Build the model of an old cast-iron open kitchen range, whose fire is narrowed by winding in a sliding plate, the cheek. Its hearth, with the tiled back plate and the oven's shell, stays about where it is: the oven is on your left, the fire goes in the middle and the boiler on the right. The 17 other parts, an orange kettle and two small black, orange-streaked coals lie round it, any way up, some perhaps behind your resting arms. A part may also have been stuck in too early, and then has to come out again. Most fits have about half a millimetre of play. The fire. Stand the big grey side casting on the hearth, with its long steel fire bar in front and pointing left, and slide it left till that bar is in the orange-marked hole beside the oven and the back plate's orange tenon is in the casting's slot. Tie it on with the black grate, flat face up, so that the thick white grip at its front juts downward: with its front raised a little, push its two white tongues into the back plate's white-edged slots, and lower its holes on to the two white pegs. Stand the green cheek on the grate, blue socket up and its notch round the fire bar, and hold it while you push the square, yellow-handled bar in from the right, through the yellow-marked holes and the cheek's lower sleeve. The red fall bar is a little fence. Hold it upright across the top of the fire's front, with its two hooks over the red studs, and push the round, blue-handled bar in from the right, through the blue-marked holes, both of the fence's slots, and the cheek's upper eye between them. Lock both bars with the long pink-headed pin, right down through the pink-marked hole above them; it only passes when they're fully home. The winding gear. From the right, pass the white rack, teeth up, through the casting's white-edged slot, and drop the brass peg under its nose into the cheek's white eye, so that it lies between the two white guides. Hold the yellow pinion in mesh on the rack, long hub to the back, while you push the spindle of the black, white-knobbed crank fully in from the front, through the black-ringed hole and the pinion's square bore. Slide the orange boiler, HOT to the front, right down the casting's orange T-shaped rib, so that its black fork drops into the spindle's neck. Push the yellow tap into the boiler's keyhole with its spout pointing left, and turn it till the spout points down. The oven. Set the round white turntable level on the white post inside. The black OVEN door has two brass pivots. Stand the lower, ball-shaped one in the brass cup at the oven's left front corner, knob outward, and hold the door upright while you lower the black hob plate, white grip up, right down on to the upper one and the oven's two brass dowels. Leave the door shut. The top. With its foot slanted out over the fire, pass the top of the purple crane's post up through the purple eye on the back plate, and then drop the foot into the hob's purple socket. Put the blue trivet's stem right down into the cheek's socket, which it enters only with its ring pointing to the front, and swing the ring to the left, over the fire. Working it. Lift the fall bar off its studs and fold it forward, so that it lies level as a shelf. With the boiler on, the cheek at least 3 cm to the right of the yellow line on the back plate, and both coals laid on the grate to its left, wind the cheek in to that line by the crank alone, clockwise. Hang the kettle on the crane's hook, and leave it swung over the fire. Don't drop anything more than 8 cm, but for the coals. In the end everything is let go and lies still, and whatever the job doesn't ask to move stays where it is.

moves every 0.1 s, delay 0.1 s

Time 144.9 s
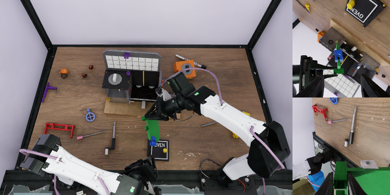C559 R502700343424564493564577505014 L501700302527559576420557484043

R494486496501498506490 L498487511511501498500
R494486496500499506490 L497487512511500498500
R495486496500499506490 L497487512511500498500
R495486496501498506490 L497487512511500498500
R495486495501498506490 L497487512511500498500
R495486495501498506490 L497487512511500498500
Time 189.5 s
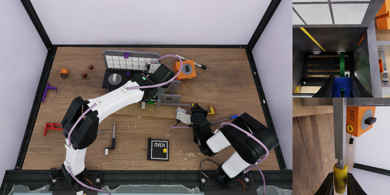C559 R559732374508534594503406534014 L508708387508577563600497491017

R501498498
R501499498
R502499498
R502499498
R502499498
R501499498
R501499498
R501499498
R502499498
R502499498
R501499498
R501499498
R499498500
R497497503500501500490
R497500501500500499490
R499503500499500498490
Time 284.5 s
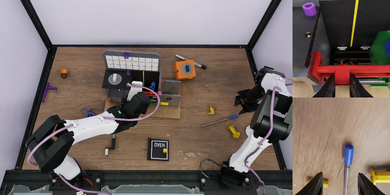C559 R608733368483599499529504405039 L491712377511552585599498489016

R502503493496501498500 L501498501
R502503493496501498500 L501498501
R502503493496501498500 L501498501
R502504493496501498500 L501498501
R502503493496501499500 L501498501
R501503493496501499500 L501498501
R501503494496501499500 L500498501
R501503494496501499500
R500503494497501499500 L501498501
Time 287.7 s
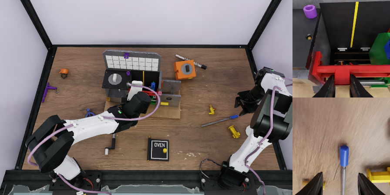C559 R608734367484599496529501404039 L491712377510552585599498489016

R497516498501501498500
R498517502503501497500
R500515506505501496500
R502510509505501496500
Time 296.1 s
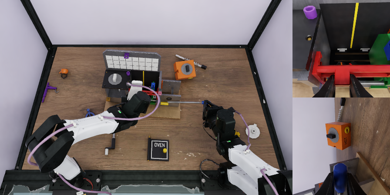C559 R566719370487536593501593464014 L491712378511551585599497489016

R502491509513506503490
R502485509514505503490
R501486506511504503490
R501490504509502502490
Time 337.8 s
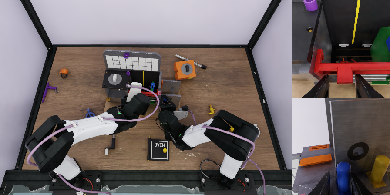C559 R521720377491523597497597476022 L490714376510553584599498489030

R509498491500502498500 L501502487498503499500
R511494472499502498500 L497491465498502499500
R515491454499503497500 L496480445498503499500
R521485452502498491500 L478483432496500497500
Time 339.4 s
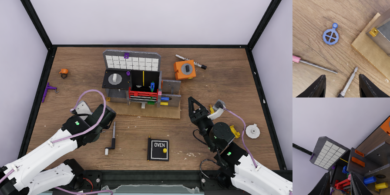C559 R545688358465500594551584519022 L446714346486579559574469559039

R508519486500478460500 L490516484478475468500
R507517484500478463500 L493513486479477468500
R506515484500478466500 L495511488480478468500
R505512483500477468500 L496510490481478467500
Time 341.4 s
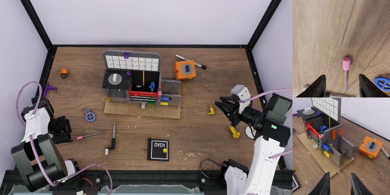C559 R567679350438536569572493569022 L419734336523597508470499595039

R494509491494497505500 L514501508503500492500
R495508492494498506500 L513501508503500492500
R495508492494497506500 L513501508503500492500
R495507493495498506500 L513501508503500492500
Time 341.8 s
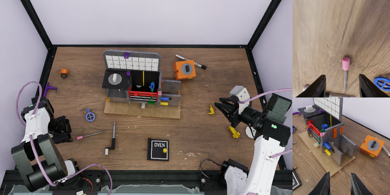C559 R566679350437537568572493570022 L419734336523597508470499595039

R495507493495498506500 L513501508503500492500
R495506493495498506500 L513501508503500492500
R495506493495498506500 L513501508503500493500
R495506493495498506500 L512501506502500493500
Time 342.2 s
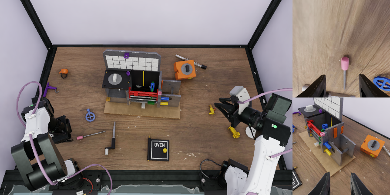C559 R566680349437538568571494570022 L419734337524597509470499595039

R495506493495498506500 L509500504502500495500
R496506493495498506500 L507500503501500496500
R496506493495498506500 L506499502501500496500
R495506493495498506500 L506499502501500496500
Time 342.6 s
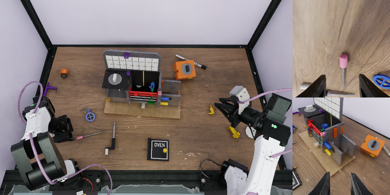C559 R566680349437538568571493570022 L420734338526596510470499595039

R495506493495498506500 L506499502501500496500
R495506493495498506500 L506499502501500496500
R495506493495498506500 L506499501501500497500
R495506493495498506500 L506499502501500497500
R495506493495498506500 L505499501501500497500
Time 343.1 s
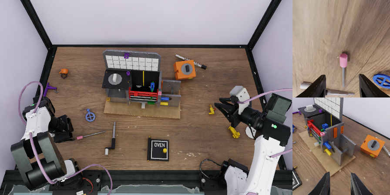C559 R566680349437538568571493570022 L421734338527596510470499595039

R495506493495498506500 L504499501
R495506493495498506500 L504499501
R495506493495498506500 L503499501
R496506493495498506500 L503499501
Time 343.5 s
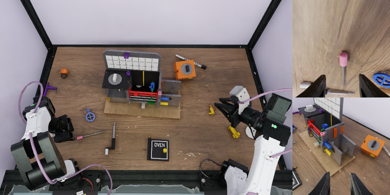C559 R566680349437538568571493570022 L421734338527596510470499595039

R495506493495498506500 L503499501
R495506494495498506500 L503499501
R496506494495499505500 L503499501
R496506494496499505500 L503500500
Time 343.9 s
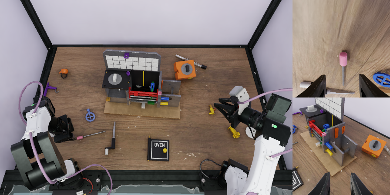C559 R566680349436537567571494570022 L421734338528596510470499595039

R496506495495499505500 L502500500
R496506495495499505500
R496506495496499505500
R497506495496499505500
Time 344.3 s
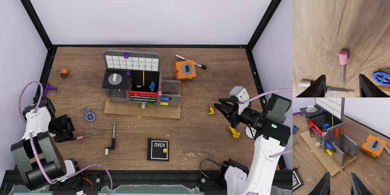C559 R566680349436537567571494570022 L422734339529595511470499595039

R497506495496499505500 L501504500
R497506495496499505500 L502507500
R496506495496499505500 L504513501
R496506495495499505500 L506517503
R497506495495499505500 L505514504
R497506495496499505500 L504513506502500501500
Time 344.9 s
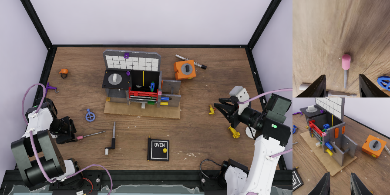C559 R566680349436537567571494570022 L423738338530595509471500596039

R497506495496499505500 L502511507
R496506495495499505500 L503512506
R497506495495499505500 L502509505
R497506495495499505500 L501508505
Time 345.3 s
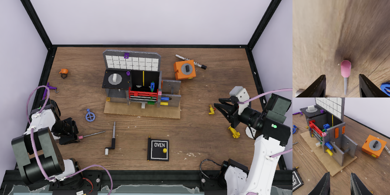C559 R566680349436537567571494571022 L424742338529595509471500596039

R497506495496499505500 L501507505
R497506495496499505500 L502509504
R497506495496499505500 L503508503
R497506495496499505500 L503508503
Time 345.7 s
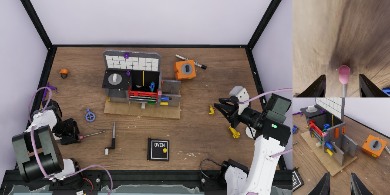C559 R566680349436537567571495571022 L425744339529595510471499596039

R497506495496499505500 L502505503
R497506495496499505500 L501503503
R497506495496499504500 L500501503
R498506496496499503500
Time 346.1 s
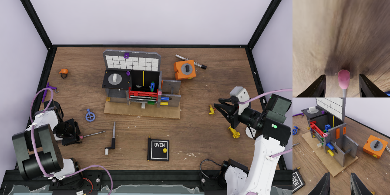C559 R565680348435537567570496571022 L425746339529595510471499596039

R498506498497499502500
R499505499
R500504499
R500504499
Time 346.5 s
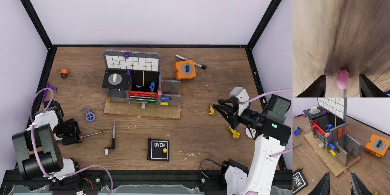C559 R565680348434537566570499571022 L425746340529595511471498596039

R500504499
R500504499
R500504500
R500504500
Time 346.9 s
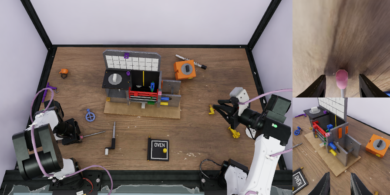C559 R565680348434537565570499572022 L425746340529595511470498596039

R500504500
R500504500
R500504500
R500504500
R500503500
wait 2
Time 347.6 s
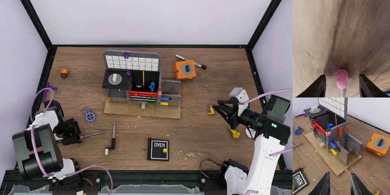C559 R565681348434537565570500572022 L425746340529595511470498596039

hold
hold
L500500499500500500461
L501500499500500500461
L499492502501500501479
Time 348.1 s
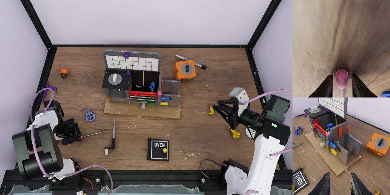C559 R565681348434537565570500572022 L425746340529595511470498596017

L498483506502500501489
L497462505502500502489
L496441504503501502489
L506431506507506506490
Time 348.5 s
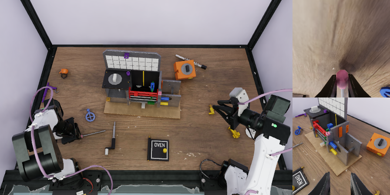C559 R565681348434537565570500572022 L425742341528595512471497596013

L518433502509512509490
L532447503513519512490
L536458508518522514490
L535464513521522515490
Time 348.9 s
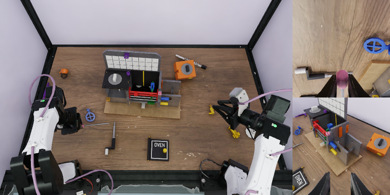C559 R565681348433537565570500572022 L433723344525595521488482598013

L533464519524522515490
L532460526527521516490
L532456531530522516490
L532454534532522516490
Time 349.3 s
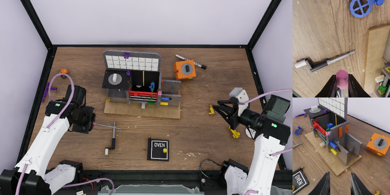C559 R565681348433537565570500572022 L448716345522593530520466592013

L532453536533521516490
L532451536534522516490
L534449537535523515490
L535448538535524515490
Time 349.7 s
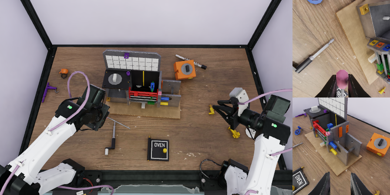C559 R565681348433537565570500572022 L460707350521587545548451572013

L536448538535524515490
L538445537536525515490
L539443537537526515490
L540441536537526515490
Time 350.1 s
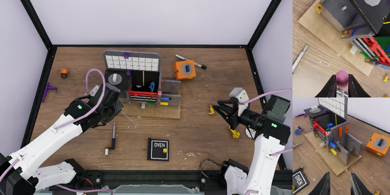C559 R565681348433537565570500572022 L473698356525577558572445542013

L541439536537526514490
L544438534537527513490
L546437532537529512490
L547436530538529512490
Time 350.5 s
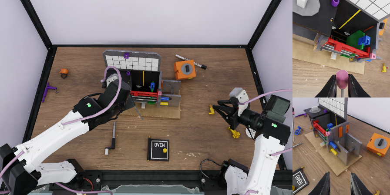C559 R565681348433537565570500572022 L486689362534566567586449505013

L547434530538529512490
L548433528538530511490
L548432528537530511490
L548431526537531511490
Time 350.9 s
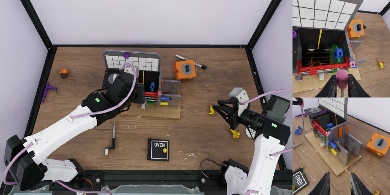C559 R565681348433537565570500572022 L499680368546554570588465469013

L547431526537531511490
L540442522534527508490
L533454518531523506490
L518475513523514503490
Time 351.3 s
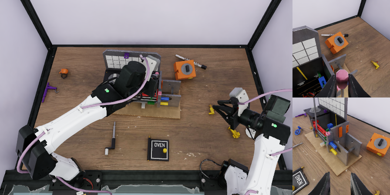C559 R565681348433537565570500572022 L513671373561545565577487437013

L509489510517508501490
L504492508513504498490
L503495507509502497490
L502486508509500495490
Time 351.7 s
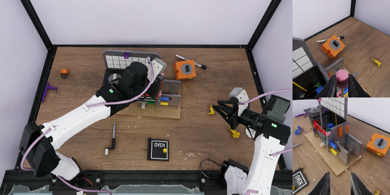C559 R565681348433537565570500572022 L516675373565543562570496429013

L502478509509500494490
L500479509509499495490
L500480509508499495490
L499481508508499496490
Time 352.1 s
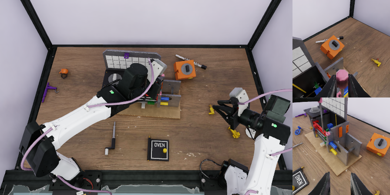C559 R565681348433537565570500572022 L517675373566542562570496428013

L499482508508499496490
L499482508507499496490
L499482508507499496490
L498481508507499496490
L499481508507499496490
L499481508507499496490
L499482508507499496490
L499481508507499496490
L499482508507499496490
L499481508507499496490
L499481508507499496490
L499481508507499496490
L499481508507499496490
L499481508507499496490
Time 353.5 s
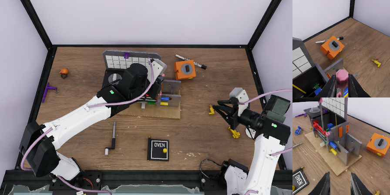C559 R565681348433537565570500572022 L517675373566541562570496428013

L499482507507499496490
L499485506506499497490
L498488505504499498490
L497492504503499499490
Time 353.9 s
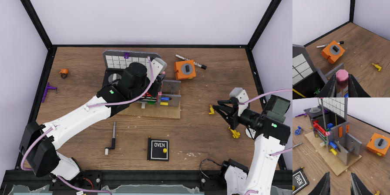C559 R565681348433537565570500572022 L518672374568537564569497428013

L497493503
L497493503
L498493503
L498493503
L498496503
L498499503
L498502503
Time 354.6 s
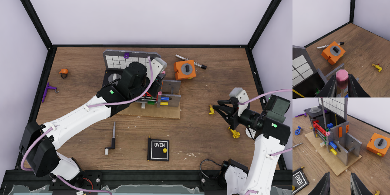C559 R565681348433537565570500572022 L518672375568537564569498428013

L497506503501499498490
L497508502
L497507502
L497505502501500498490
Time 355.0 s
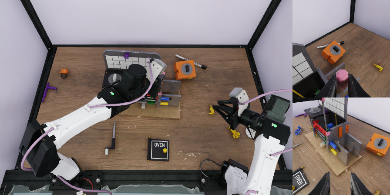C559 R565681348433537565570500572022 L517675375568536564569498428013

L498504502
L498501502
L498498501
L498497501
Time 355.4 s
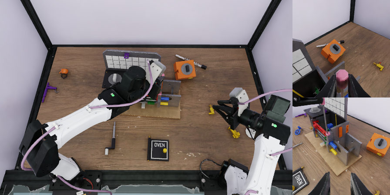C559 R565681348433537565570500572022 L517677375568536564569498428013

L498498501
L497499501
L497499501
L497499501
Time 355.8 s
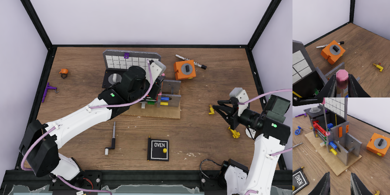C559 R565681348433537565570500572022 L517676375568535564569498428013

L497498501
L497498501
L497498501
L497498501
L497498501
L497498501
L498498501
L498498500
L499498499
L499498499
L499497499
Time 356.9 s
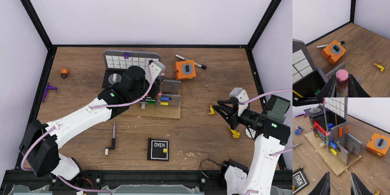C559 R565681348433537565570500572022 L517677376568535564569498428013

L499496499
L499496499
L499497499
L499496499
L499497499
L500497499
L499497499
L500496499
L499497499
L499496499
L499496499
L499497499
L499496499
L499497499
L499497499
L499496499
L499497499
L499496499
L499497499
L500497499
L499497499
L499496499
L499496499
L499497499
L499497499
L499497499
L499497499
L499496499
L499496499
L499496499
L499497499
L499497499
L499496499
L499496499
L499496499
L499496499
L500496499
L500497499
hold
